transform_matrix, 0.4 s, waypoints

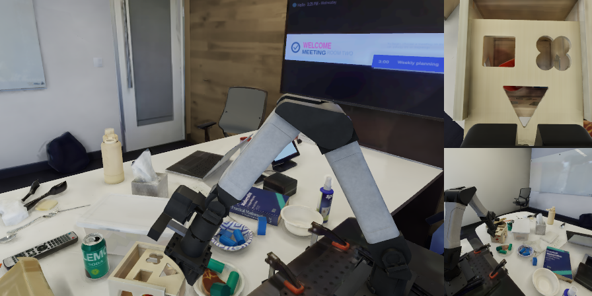R 339 225 114, 36 23 -90, 56 -83 1, 0. Camera -84 557 650, 67 -66 -34, -69 -72 4
matrix: 0.747 0.560 0.358 0.339 0.509 -0.828 0.235 0.225 0.428 0.007 -0.904 0.114; gripper: 0.000

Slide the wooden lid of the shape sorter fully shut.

matrix: 0.761 0.535 0.367 0.357 0.486 -0.845 0.225 0.234 0.430 0.007 -0.903 0.116
